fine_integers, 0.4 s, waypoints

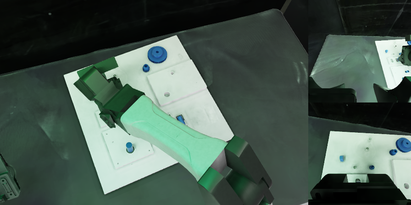R 483 -5 46, 59 0 -81, 10 -99 7, 9. L 340 254 222, 76 1 -66, 1 -100 0, 73. Camera 157 -8 767, 40 -13 -91, -31 -95 0
48325,-530,4619,29454,1810,9642,882,34028,25418,22239,-28543,-205,-13032,7310

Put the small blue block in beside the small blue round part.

48235,-560,4323,29447,1785,9774,0,34010,25414,22178,-28553,-163,-13000,7315
